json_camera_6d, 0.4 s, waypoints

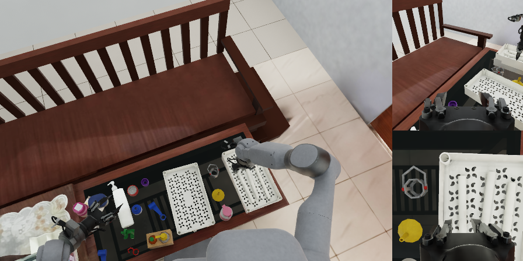R 217 209 1425, 1 45 89, 92 -35 17, 35. L -331 290 1153, 47 -40 79, 84 48 -25, 61. Camera 1461, -1 -44 -90
{"right": {"position": [0.217, 0.209, 1.425], "rotation": [-0.389, -0.822, 0.415, 0.921, -0.351, 0.168], "gripper": 0.035}, "left": {"position": [-0.331, 0.290, 1.153], "rotation": [0.277, -0.778, -0.564, 0.839, 0.482, -0.253], "gripper": 0.061}}

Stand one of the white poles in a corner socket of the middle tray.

{"right": {"position": [0.220, 0.214, 1.439], "rotation": [-0.377, -0.829, 0.413, 0.926, -0.344, 0.156], "gripper": 0.034}, "left": {"position": [-0.332, 0.290, 1.153], "rotation": [0.275, -0.778, -0.564, 0.839, 0.481, -0.254], "gripper": 0.060}}
